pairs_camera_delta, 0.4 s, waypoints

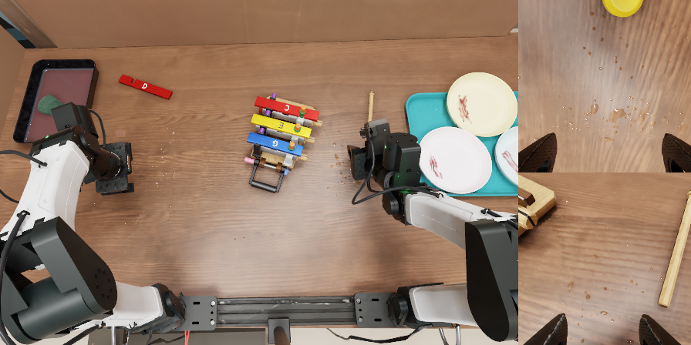R 249 -63 791, -17 -48 86, 97 -23 7, 45. L -308 2 750, 4 16 99, -13 -98 16, 65. Camera 795, -3 -32 -95

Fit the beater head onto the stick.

R: position x=+24 y=-29 z=-2 rotation rx=-0.4 ry=+4.8 rz=+12.1 grip=-1 | L: position x=-62 y=-10 z=+4 rotation rx=-7.1 ry=-2.8 rz=-6.1 grip=+1
